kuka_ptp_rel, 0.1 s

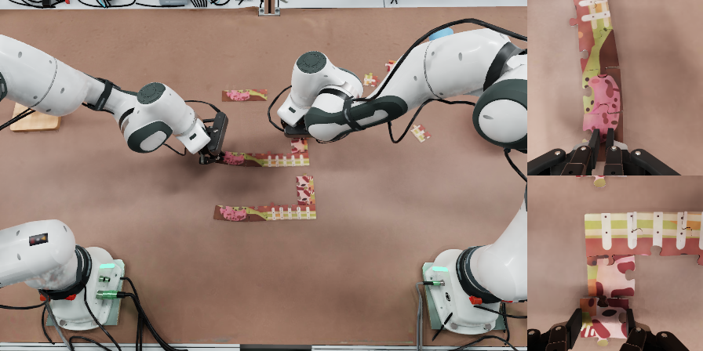R joints 16 39 29 -109 -28 140 -119, 452 -98 21, 0 -1 -100, -3 100 -1, 51. L joints 16 36 -46 -141 34 170 44, 369 166 16, -5 -36 -93, -98 18 -1, 12. Camera -87 6 1038, 35 2 -94, 1 -100 -2

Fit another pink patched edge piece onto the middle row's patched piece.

R: PTP_REL {A1 0.21, A2 0.28, A3 -0.14, A4 0.23, A5 -0.09, A6 0.07, A7 0.08}
R: GRIP(39.7)
L: GRIP(12.1)
